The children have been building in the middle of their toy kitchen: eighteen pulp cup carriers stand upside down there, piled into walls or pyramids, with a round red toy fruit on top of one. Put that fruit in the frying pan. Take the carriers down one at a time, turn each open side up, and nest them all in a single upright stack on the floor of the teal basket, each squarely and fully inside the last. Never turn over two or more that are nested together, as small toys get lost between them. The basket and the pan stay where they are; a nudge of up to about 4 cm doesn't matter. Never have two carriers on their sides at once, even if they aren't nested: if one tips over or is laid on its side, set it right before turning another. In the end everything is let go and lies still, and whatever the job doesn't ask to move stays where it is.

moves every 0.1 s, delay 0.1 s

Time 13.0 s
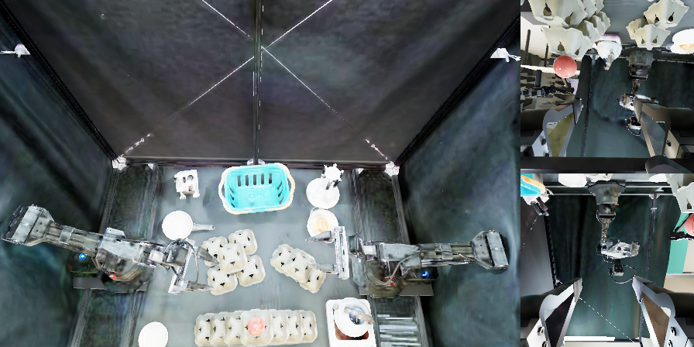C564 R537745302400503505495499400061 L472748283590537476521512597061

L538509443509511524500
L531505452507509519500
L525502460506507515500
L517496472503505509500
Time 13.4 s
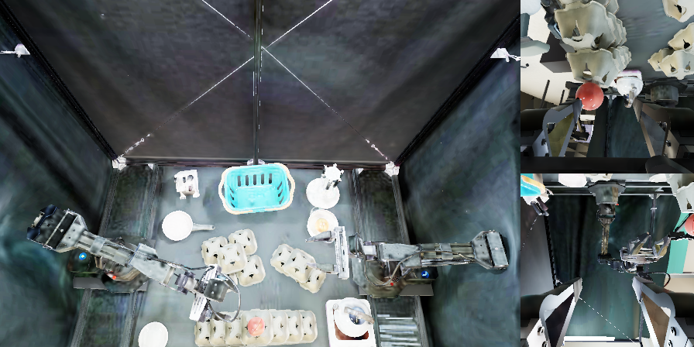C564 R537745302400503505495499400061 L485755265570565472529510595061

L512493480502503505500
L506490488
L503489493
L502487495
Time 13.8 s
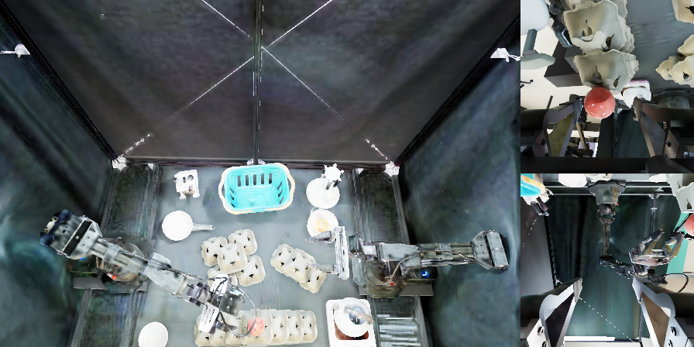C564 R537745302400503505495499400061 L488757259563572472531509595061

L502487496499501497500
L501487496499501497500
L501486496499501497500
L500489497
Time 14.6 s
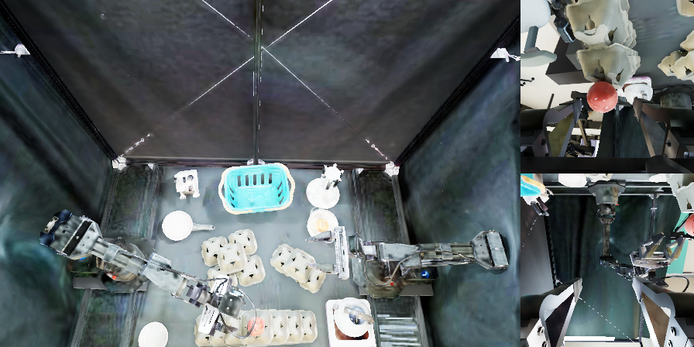C564 R537745302400503505495499400061 L489755258564571471532510594061

hold
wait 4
L502501499501500504500
L505501497503500507500
L513503494506498517500
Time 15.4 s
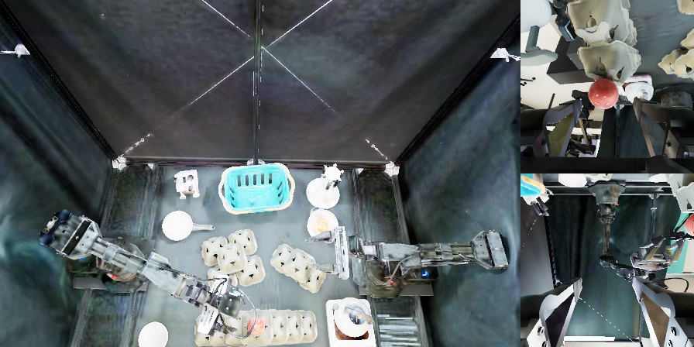C564 R537745302400503505495499400061 L489753258563572471532510594061

L519505491509497525500
L523508489511496531500
L524508489512496533500
L520515491511496530500
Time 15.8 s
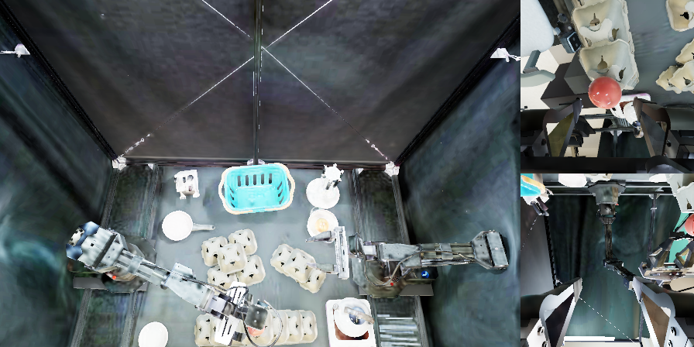C564 R537745302400503505495499400061 L496753254540589481528508596061

L516520493510496525500
L509525496507497515500
L504526499503498508500
L501520500501498503500
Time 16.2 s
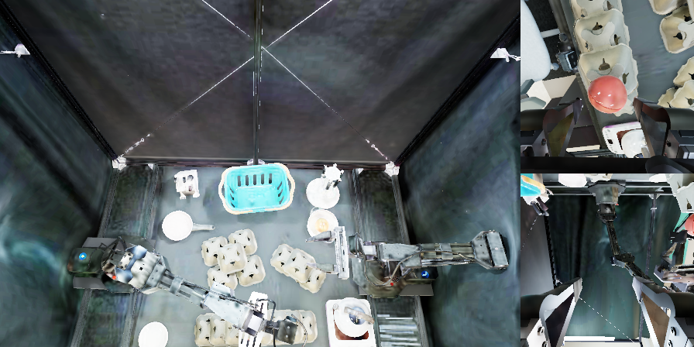C564 R537745302400503505495499400061 L502760251516598492524504597061

L500516502
L499513502
L498508502
L498506502501499501469
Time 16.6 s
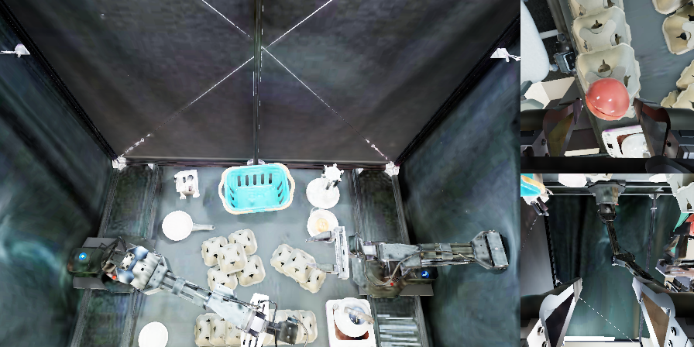C564 R537745302400503505495499400061 L503763251516598492524504597061

L498505502501499501469
L498504502501499501482
L498503503501499501486
L498503502501499501486
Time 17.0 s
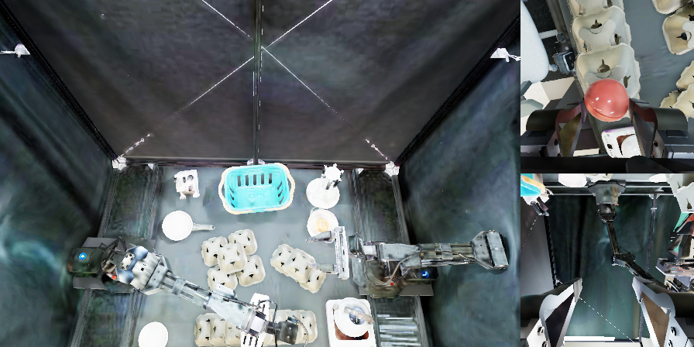C564 R537745302400503505495499400061 L503764251516598492524504597044

L498503501501499501487
L498503501
L498503501
L498503501
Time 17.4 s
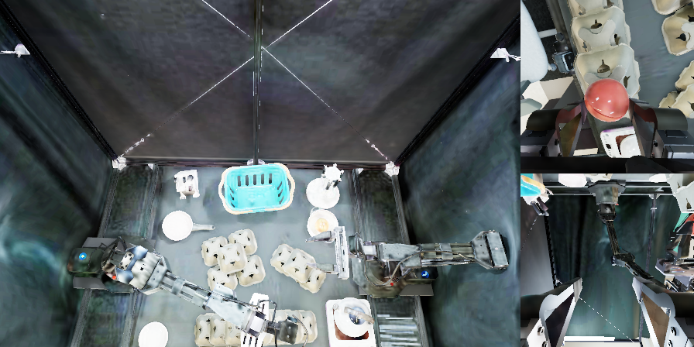C564 R537745302400503505495499400061 L503764251516598492523504597044

L498504501
L496497503
L494491506
L482485520500499501490
L472478532500498500490
L460476551499495499490
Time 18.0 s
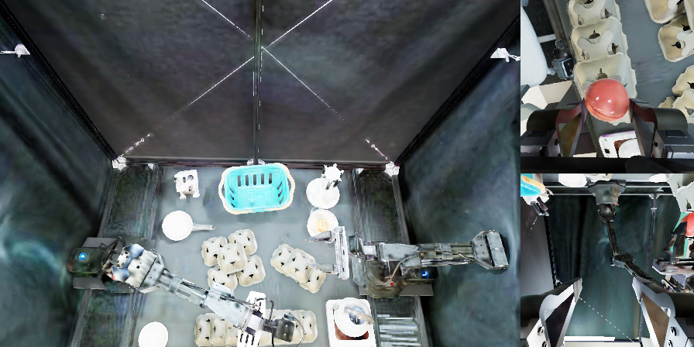C564 R537745302400503505495499400061 L498763254513599494523503597044

L454480564500493498490
L449488571500492498490
L446495571500491498490
L445502570500489499490
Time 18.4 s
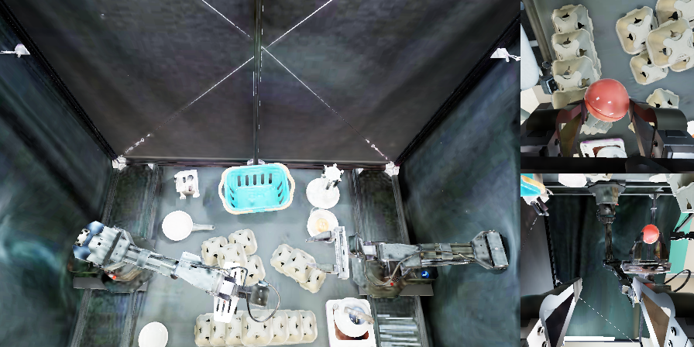C564 R537745302400503505495499400061 L482757274515599495515503599044

L445507569500488499490
L446513568501485500490
L446518567501483500490
L448524564501481501490
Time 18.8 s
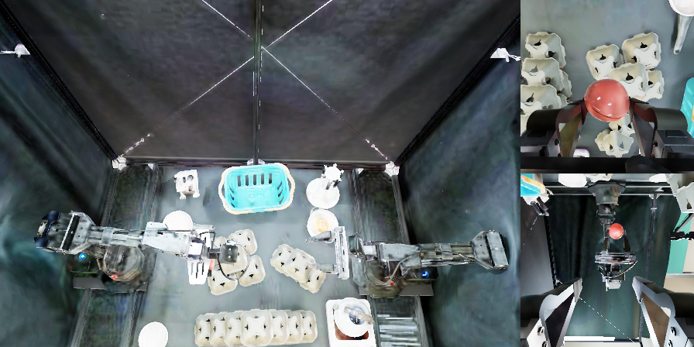C564 R537745302400503505495499400061 L463759298518598498500502600044

L449528564500478501490
L451535561500476501490
L452540559500475501490
L456548554500475501490
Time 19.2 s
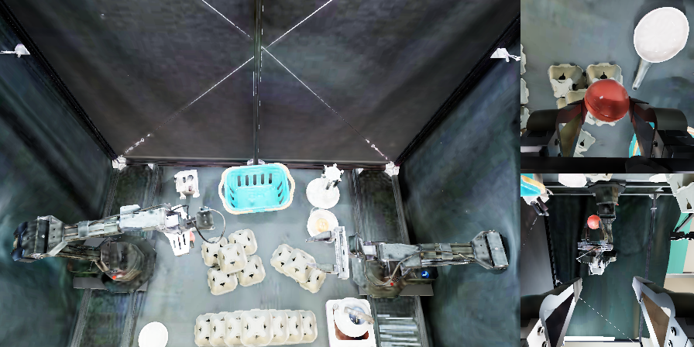C564 R537745302400503505495499400061 L446768321518598503473502596044

L459554550500474502490
L467559540500478502490
L473561532500483502490
L482559521499489502490
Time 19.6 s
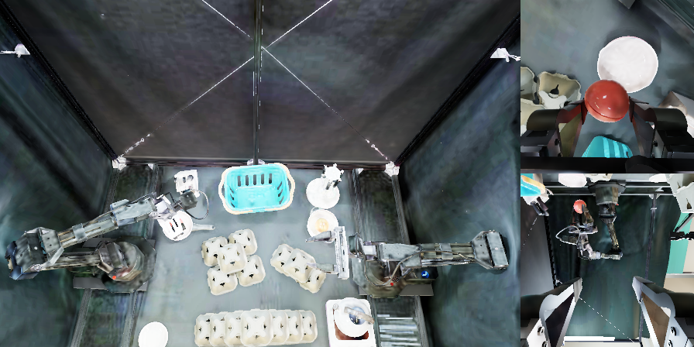C564 R537745302400503505495499400061 L433785337517598510446501584044

L488555514499493502490
L493547507499496502490
L496540503
L497529501
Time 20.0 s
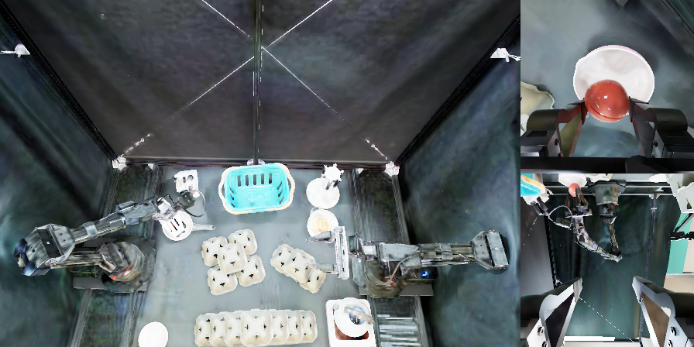C564 R537745302400503505495499400061 L430802342516598512439500580044

L497521501
L496513500
L496509500
L496507500498499502514
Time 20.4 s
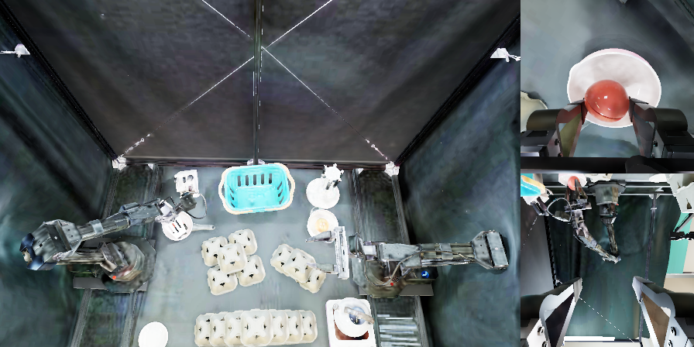C564 R537745302400503505495499400061 L430807343516598512439500580044

L497506500498499502512
L497506500498499502508
L496506499
L497504500
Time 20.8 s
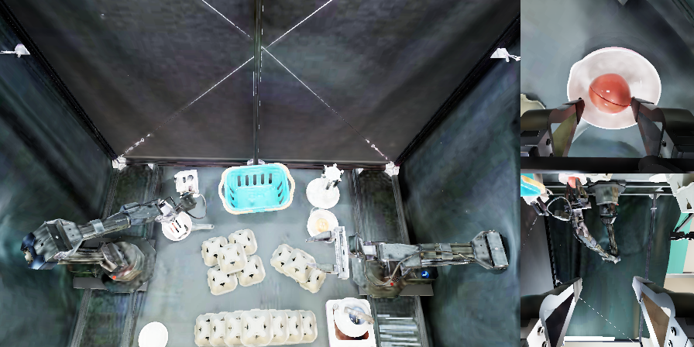C564 R537745302400503505495499400061 L429808343515598511439500579055

L498502499
L499501500
hold
L500494500
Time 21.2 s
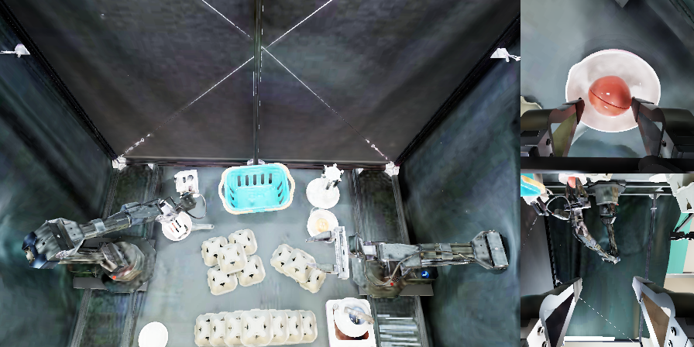C564 R537745302400503505495499400061 L429808343514598511439500579055

L501487500
L502469500501500498500
L505453502503500496500
L508434502507502491500
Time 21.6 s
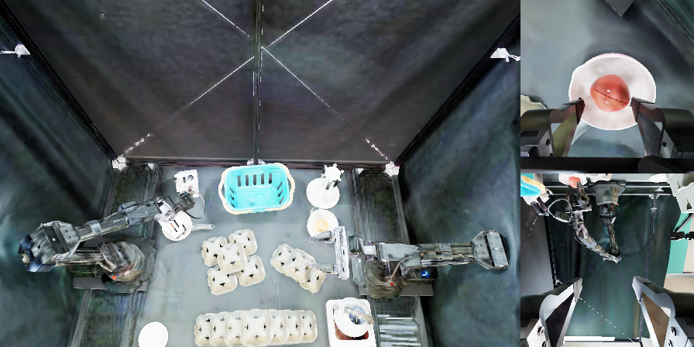C564 R537745302400503505495499400061 L428804342513599510439500579055

L511422500510503486500
L516420494514507480467
L522423488517511476467
R498502496499498498500 L529432481518515472479
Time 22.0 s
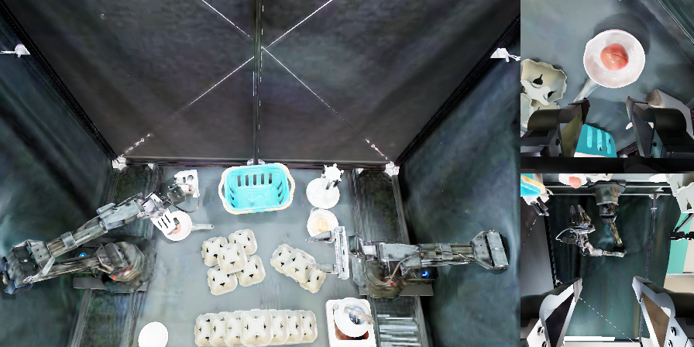C564 R537745302400503505495499400061 L430780341530593520442501581034

R495503491499496496500 L533439478518517471500
R488507479498492490500 L537447474516518469500
R483509469497489486500 L539454471514519468500
R476513454496486479500 L541462467512519468500
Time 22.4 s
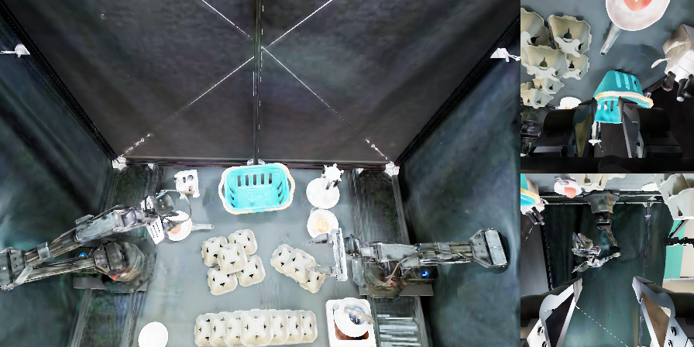C564 R535748299401511500500497400061 L440760333564571528460501591022

R472516446497484474500 L543467464510519468500
R469519440498485471500 L546470460508520468500
R468519438498486471500 L547472458507519468500
R470517442499489473500 L545477460504516471500
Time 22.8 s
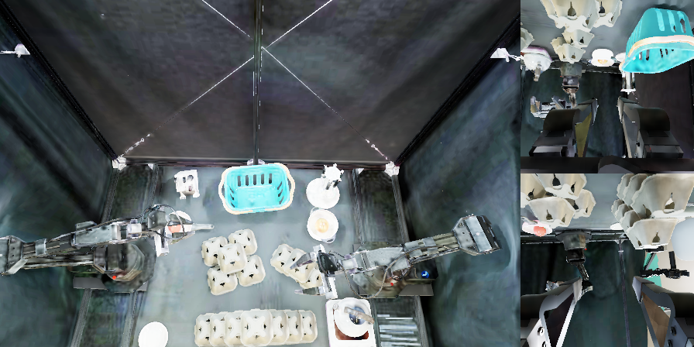C564 R525756281411542483514491401061 L454749321591538517481501598022

R473513446501491476500 L542481460503516474500
R479508456501494481500 L535486466502512479500
R482505464502495484500 L529488472501509482500
R487500475502497490500 L520492480498505488500
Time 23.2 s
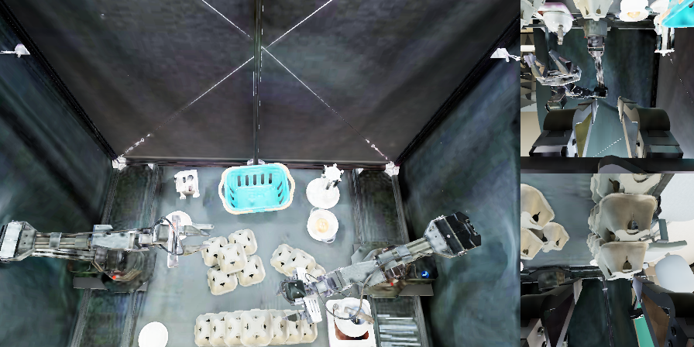C564 R516764264430567476520486403061 L466743309600509502498499600022

R492497482501498494500 L514495487499504492500
R496493489 L507497492500502496500
R498491494 L503499494
R499490496 L501499495
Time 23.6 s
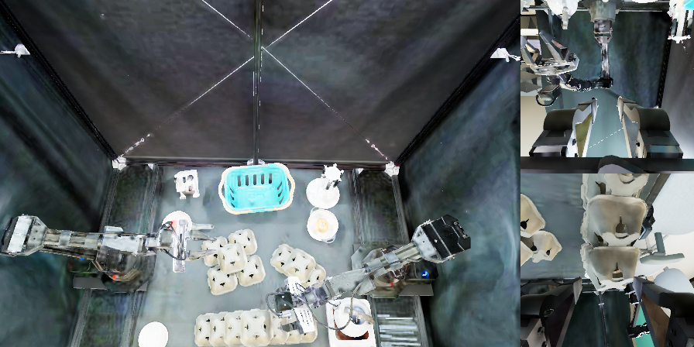C564 R514767259437574476520486403061 L471742306600500499501500600022

R499489497 L501499496
R499489497 L501499496
R499490497 L501500496
R500491497 L501500497
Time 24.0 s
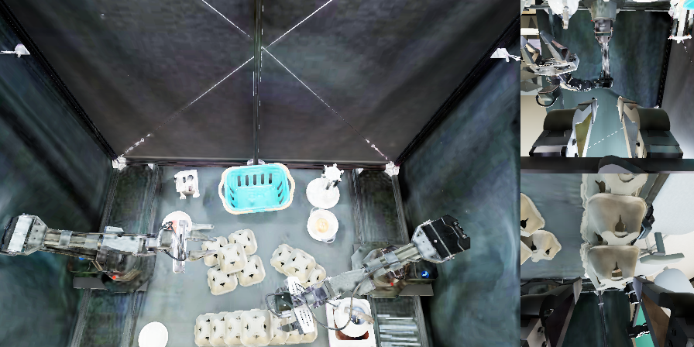C564 R514766259437574476520486403061 L471742305600500499501501600022

R500493498 L501498498
R501495500
R500497500
hold
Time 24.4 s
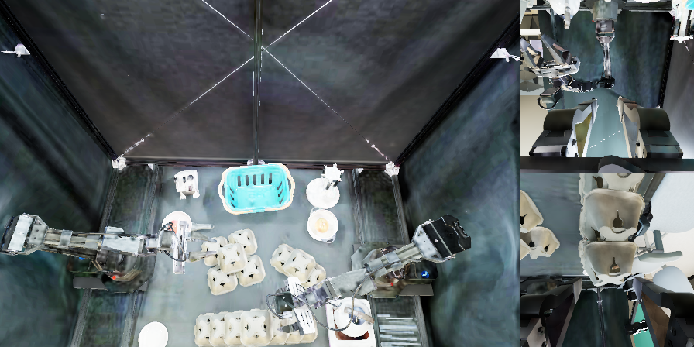C564 R514764259436573476521486403061 L471742305600500498502501600022

hold
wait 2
R498499499501501497500
R497499498501501494500
R491500496504502484500
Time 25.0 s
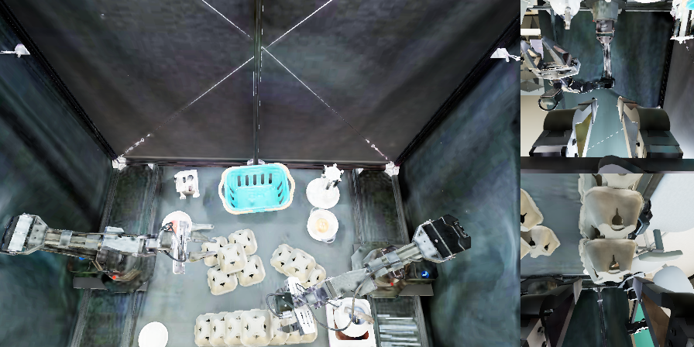C564 R513763258436573476520486403061 L471742305600500498502501600022

R487501493507504477500
R482500492509505470500
R481499490511506466500
R481500491512506466500
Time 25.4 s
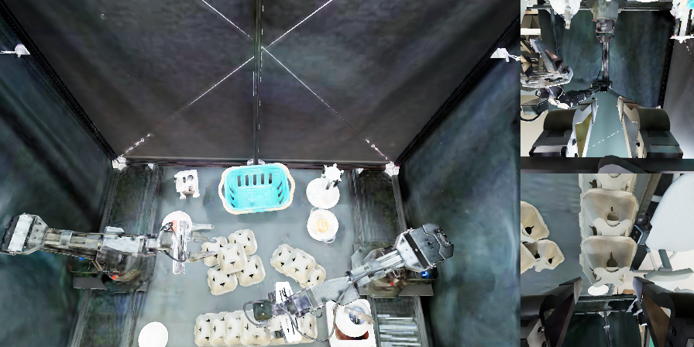C564 R508762256458590485512489401061 L471742305600500498502501600022

R483500491512506468500
R486507492510505474500
R490514494509505478500
R495519497506503486500
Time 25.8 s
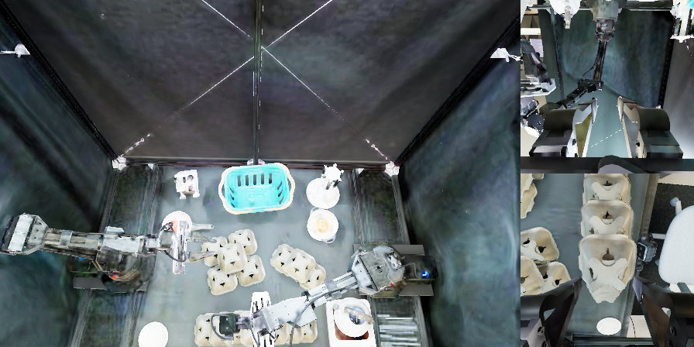C564 R502764253493600499502499400061 L471741305600500498502501600022

R498522499503501493500
R500516500
R501512500
R503507501
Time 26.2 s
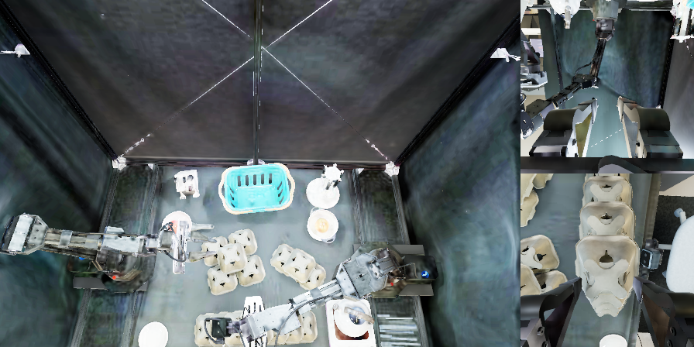C564 R500769252501600502501502400061 L471741305600500498502501600022

R503503501
R503501501
R503501501
R503501501
